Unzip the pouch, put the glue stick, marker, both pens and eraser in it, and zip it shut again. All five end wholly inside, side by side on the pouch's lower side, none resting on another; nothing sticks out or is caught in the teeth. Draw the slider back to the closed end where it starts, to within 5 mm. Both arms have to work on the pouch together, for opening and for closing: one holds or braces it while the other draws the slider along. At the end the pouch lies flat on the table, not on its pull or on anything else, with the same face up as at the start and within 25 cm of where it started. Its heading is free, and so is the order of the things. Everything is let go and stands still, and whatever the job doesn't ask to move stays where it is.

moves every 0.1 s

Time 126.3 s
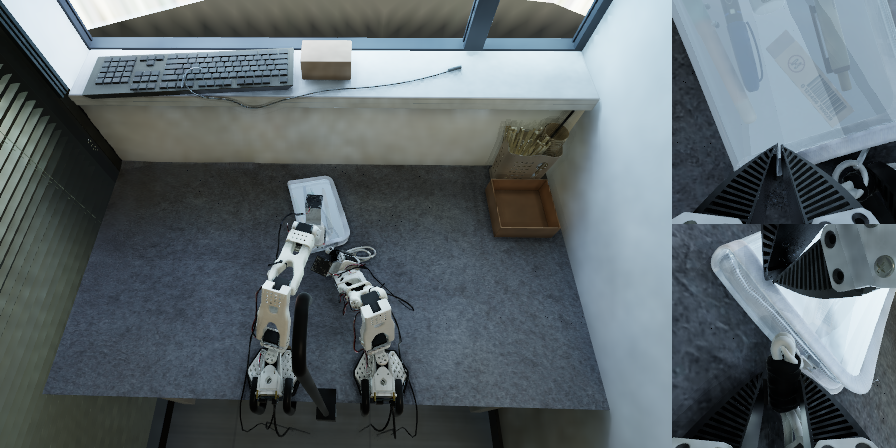C561 R497729357472550582545432557011 L489727363509595529599494487000

R474503493499489499490 L499506494496501501500
R474502493499490499490 L500505494497501501500
R474501492499490499490 L500506494496501501500
R475502492499490500490 L500506495496501501500
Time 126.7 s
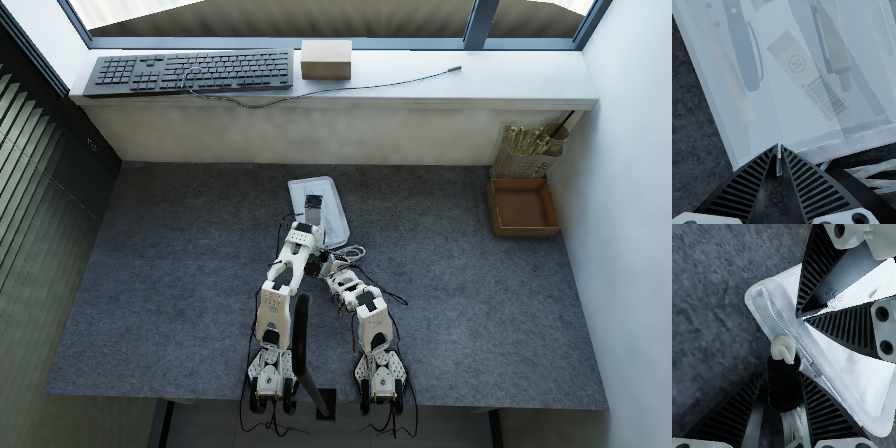C561 R490730356465551578539432562011 L488727362509595529599494487000

R475501492500490500490 L500505495497501501500
R475501492500490500490 L499505495497501501500
R474501492500490500490 L500506495497501501500
R474500492500490500490 L500506495497501501500
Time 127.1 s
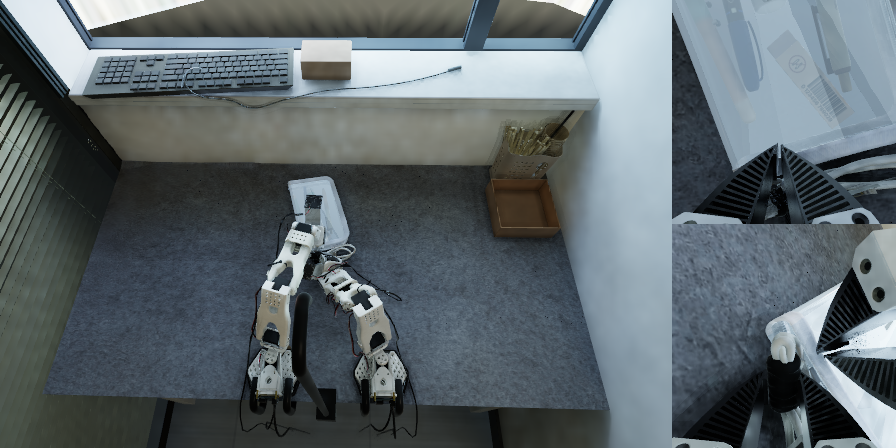C561 R484730355459552575534432565011 L488727362509595529599495488000

R474501491500490499490 L500506495497501501500
R474501491500490500490 L500506495496501501500
R475501491500491500490 L500506495496501501500
R480500491500492500490 L501505496497501501500
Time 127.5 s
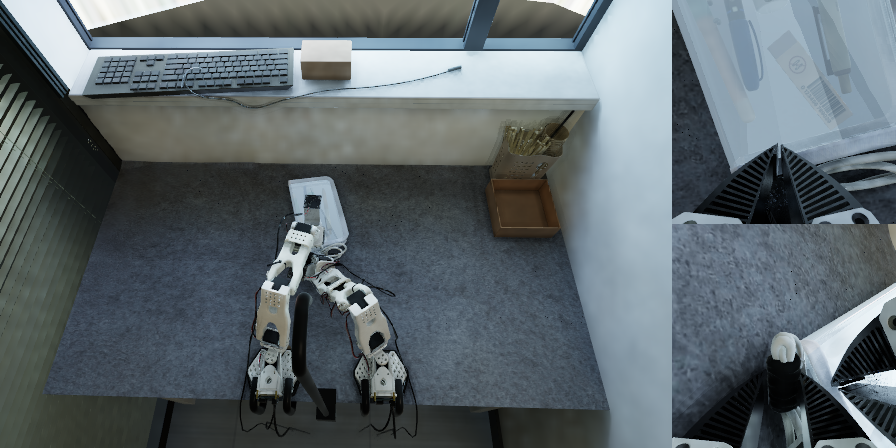C561 R479730355455552573530432567011 L488727362509595528599495488000

R485500492500494500490 L501505495497502501500
R487500492500495500490 L501506495497502501500
R488500492500495500490 L501506495497501501500
R488500492500495500490 L501505495497502501500
R488500492500495500490 L501505495497502501500
R488501492500495500490 L502506495497502501500
R488501492500495500490 L501506495497501501500
R488500493500495500490 L501505495497502501500
R488500493500495500490 L501506495497502501500
R488500492500495500490 L501505495497502501500
R488500492500495500490 L501505495497502501500
R488501492500495500490 L501506495497501501500
R497501491500497499490 L501498498500501500500
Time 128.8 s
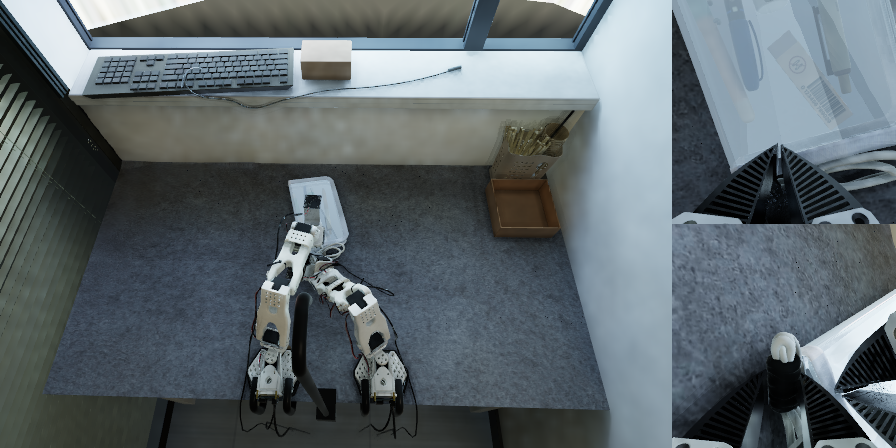C561 R478730354454552572530433568011 L488727362509595528599495488000

R505500490500499500490 L499491501503501499500
R510502489500501500490 L499484500503501500500
R513504491499502499490 L501478500
R510504494499502498514 L495469502504498499500
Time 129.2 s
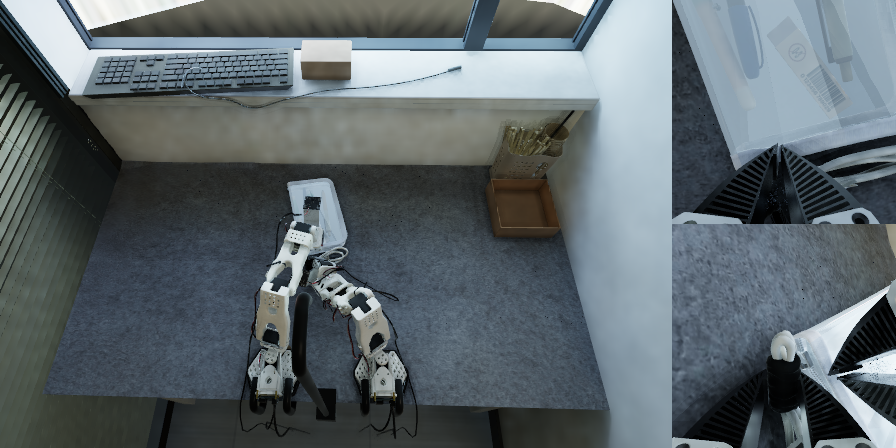C561 R480730351454551573531432567012 L487726359507597522599496488000

R503504495499500499512 L488463505507495498500
R508502493499501499508 L471471506508488498500
R513499490500502499500 L459482506509483498500
R523495491499506499500 L457488504508482499500
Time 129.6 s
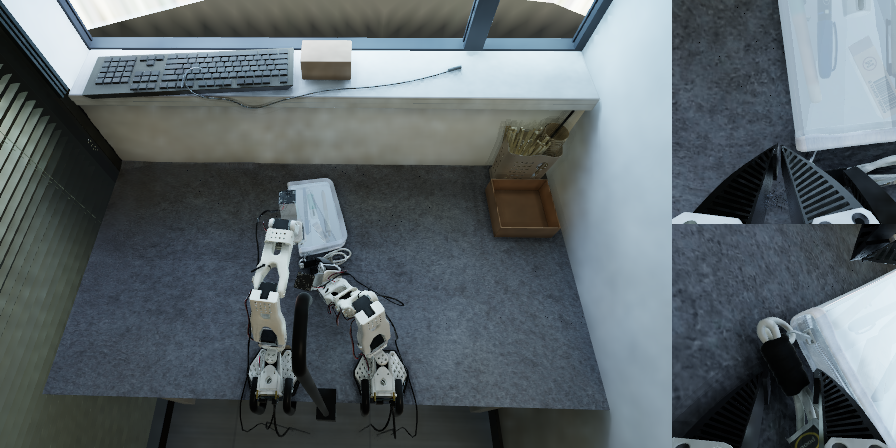C561 R485729349456551574532432566021 L473719360503596527600495506000

R528492493498509499500 L461487505509484499500
R536490500497513498500 L472487505508488500500
R542489504494517496500 L481488504507492500500
R538488506495516497500 L491489504506496500500
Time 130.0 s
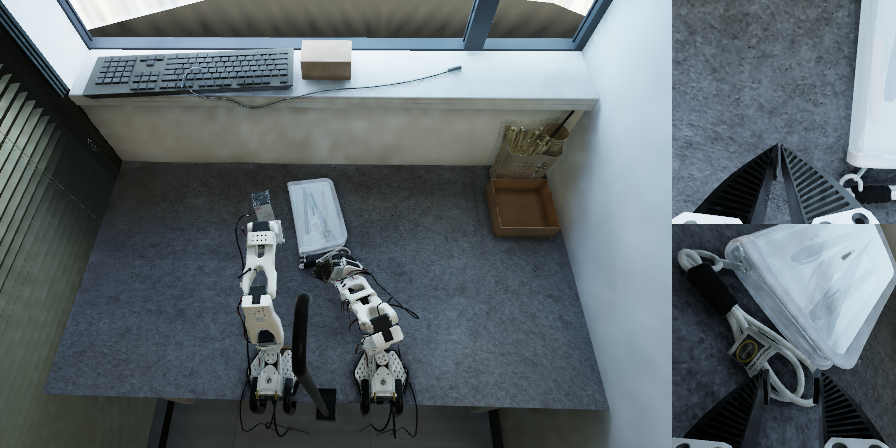C561 R500724350474556579545435561021 L462718361499595531598494521000

R532489505496514498500 L496490504505499500500
R523493503497510499500 L499490504505500500500
R514494503499506499500 L499490504506500500500
R507497501499503499500 L499491504505500500500
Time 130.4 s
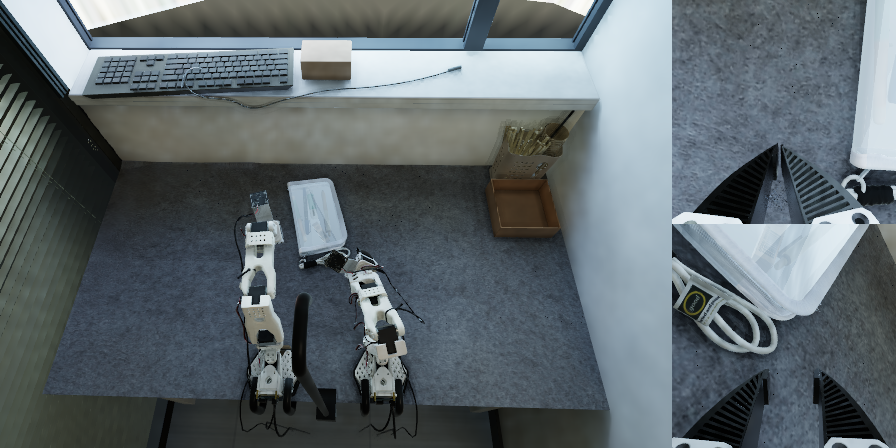C561 R509722351486560579552437558021 L462718361499595531597494522000

R502498501 L499490504505500500500
L499490504505500500500
L499490504505500500500
L500491504505500500500
L499491504505500500500
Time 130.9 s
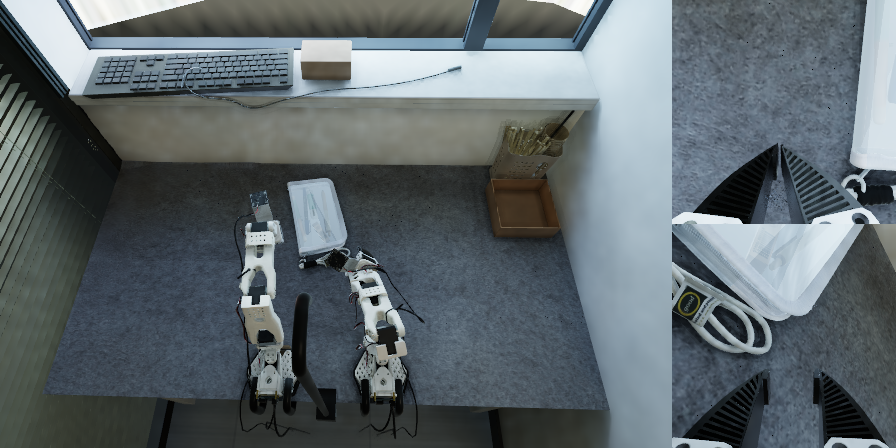C561 R510721351486560579553437557021 L462718361499595531597494522000

L499490504505500500500
L499490504505500500500
L499491504505500500500
L499491504505500500500
L499490504505500500500
L499490504505500500500
L499491504505500500500
R496503502494498498500 L499491504505500500500
R491505504488495496500 L499490504505500500500
R486508506482492493488 L499490504505500500500
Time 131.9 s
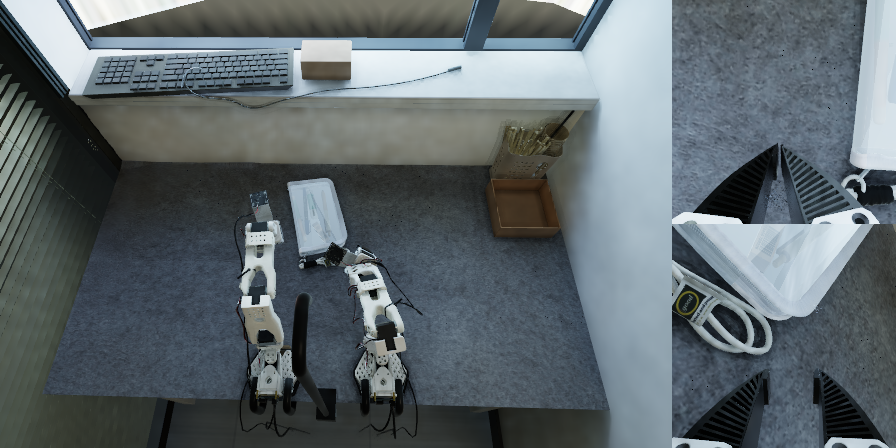C561 R509722353488569571548442566019 L462718361499595531597494522000

R482511507477490491488 L499491504505500500500
R480511508477490491489 L499491504505500500500
R481510508478490491495 L499490504505500500500
R486514506483493493493 L499490504505500500500
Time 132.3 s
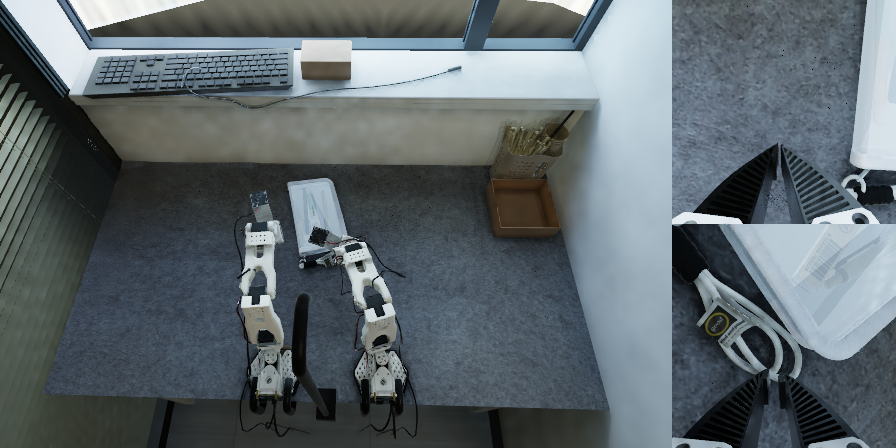C561 R502726356490590543532462587001 L462718361499595531597494522000

R491517505488496496500 L499491504505500500500
R495519502491498497500 L499491504505500500500
R496517501495498498500 L499491504505500500500
R499511493497499499500 L499490504505500500500
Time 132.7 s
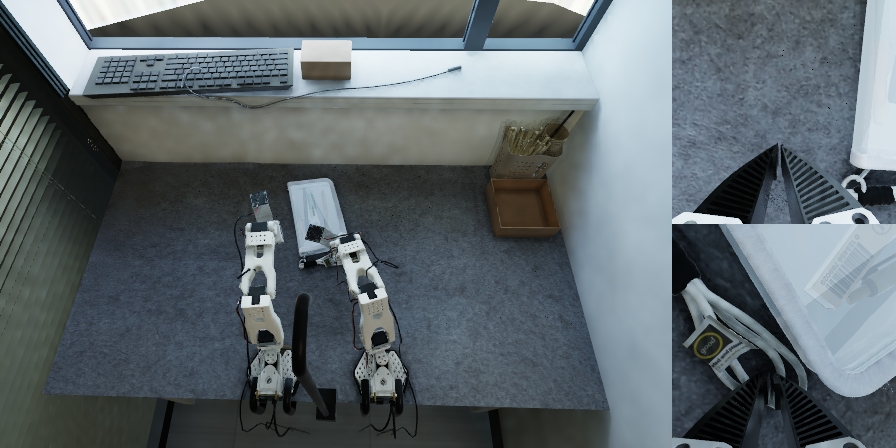C561 R501732357493594533530470591000 L462718361499595531597494522000

R500504488 L499490505505500500500
R501500486 L499490504505500500500
R500497489500499500500 L499490504506500500500
R502485493503500501514 L499490504505500500500
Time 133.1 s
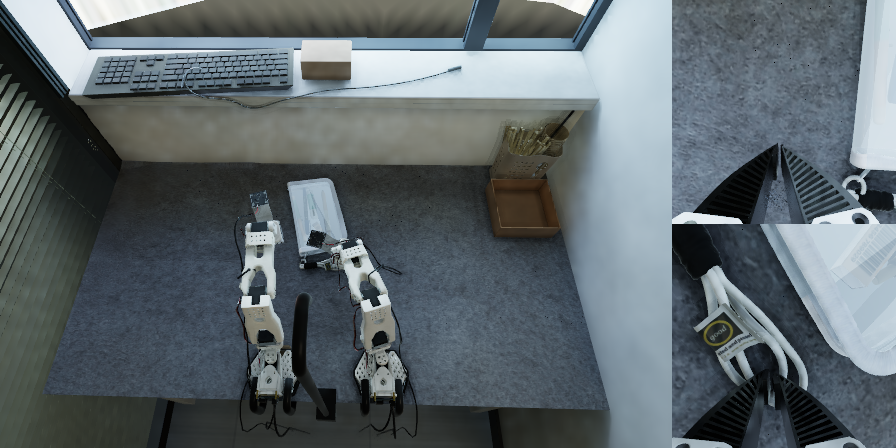C561 R502732353493595531529472591000 L462718361499595531597494522000

R505475496505502502507 L499490504505500500500
R516475494507506502513 L499490504505500500500
R525480490508510502509 L499491504505500500500
R522487491506509502512 L499491504505500500500
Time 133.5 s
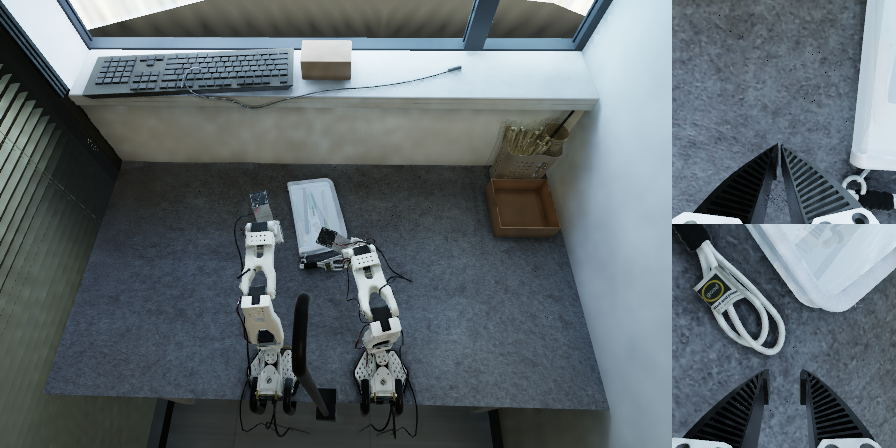C561 R509720350493590543538462584016 L462718361499595531597494522000

R515491494504506501507 L499491504505500500500
R507496497502503500500 L499490504505500500500
R502500499 L500490504505500500500
R500502499 L500491504505500500500
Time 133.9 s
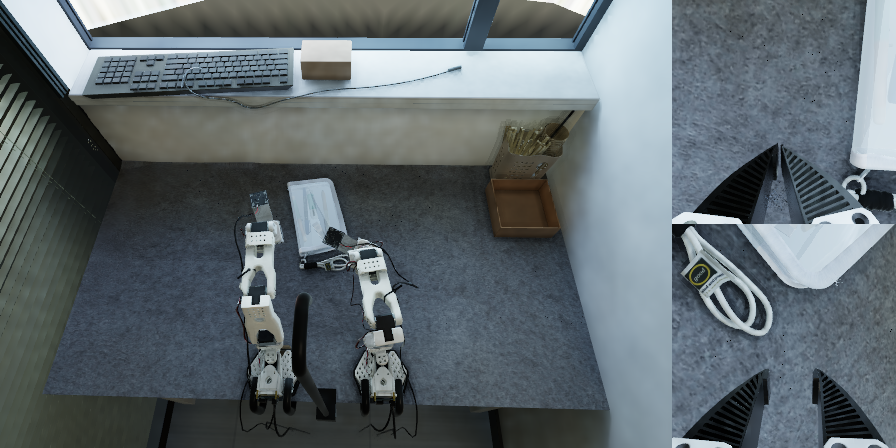C561 R512718350494588547542459581021 L462718361499595531597494522000

L499491504505500500500
R500502499 L499491504505500500500
R499502499 L499490504505500500500
L499490504505500500500
R499502499 L499490504505500500500
L499490504505500500500
R499502499 L499491504505500500500
R500502499 L499491504505500500500
L500491504505500500500
L499490504505500500500
L499490504505500500500
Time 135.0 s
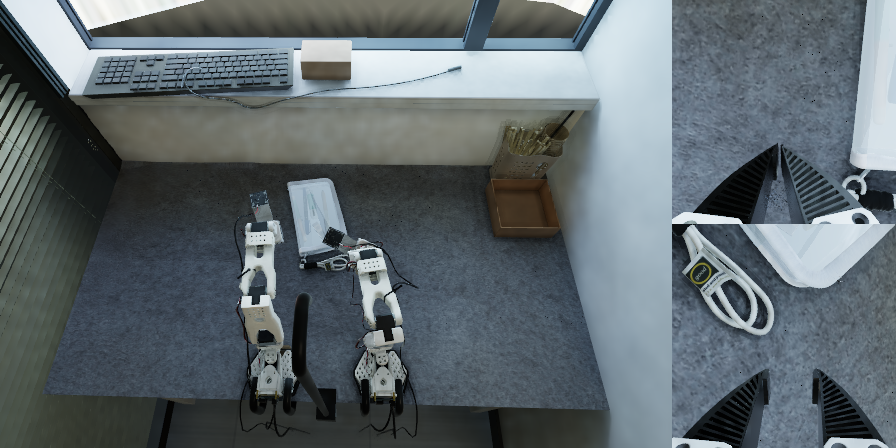C561 R512718349495588546542460582021 L462718361499595531597494522000

L500490504505500500500
L499490504505500500500
L499491504505500500500
L499491504505500500500
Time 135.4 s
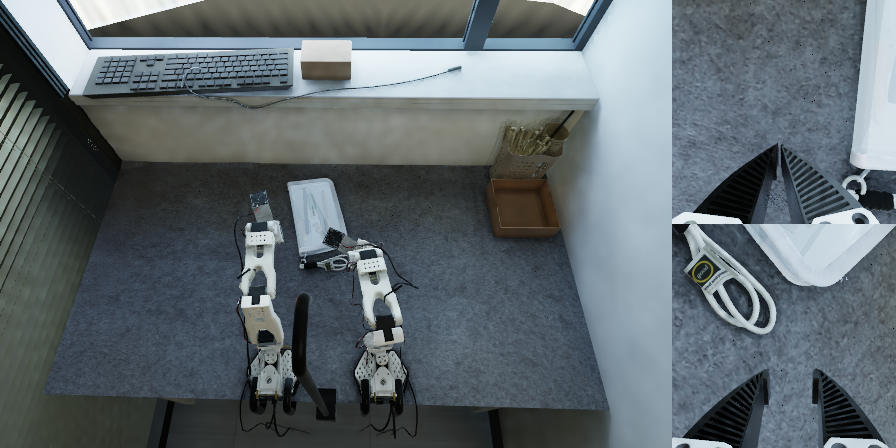C561 R512719349495589546542460582021 L462718361499595531597494522000

L499491504505500500500
L500491504505500500500
L499490504505500500500
L499490504505500500500
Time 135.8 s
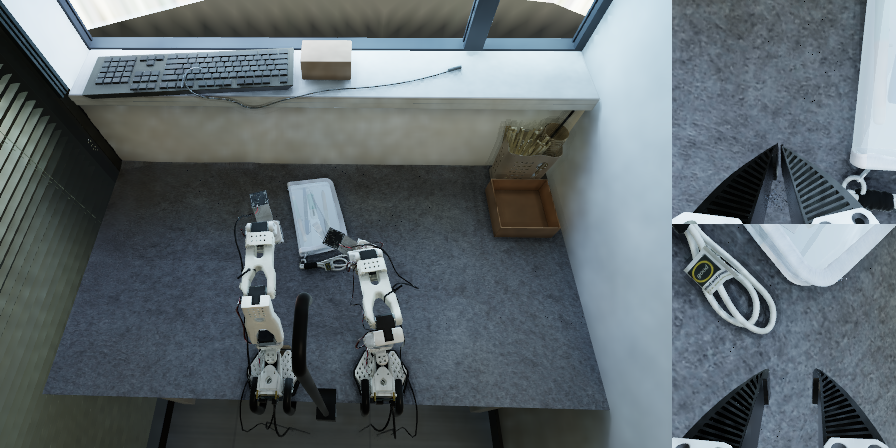C561 R512719349495589546542460582021 L462718361499595531597494522000

L500490504505500500500
L500490504505500500500
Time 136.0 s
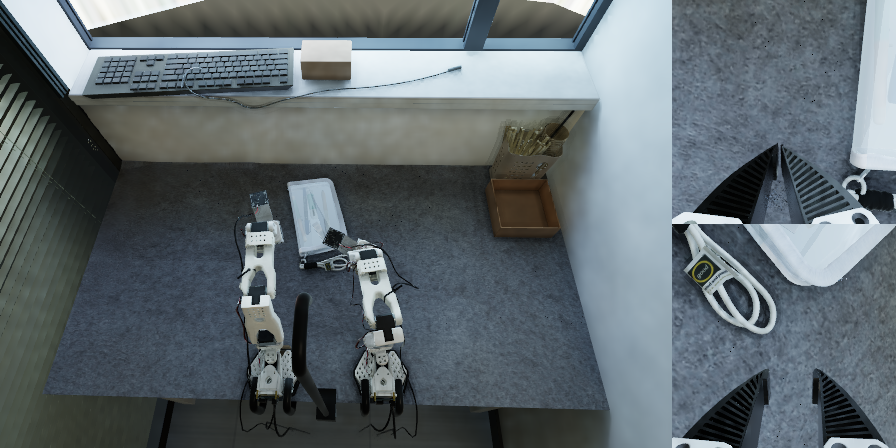C561 R512719349495589546542460582021 L462718361499595531597494522000

done
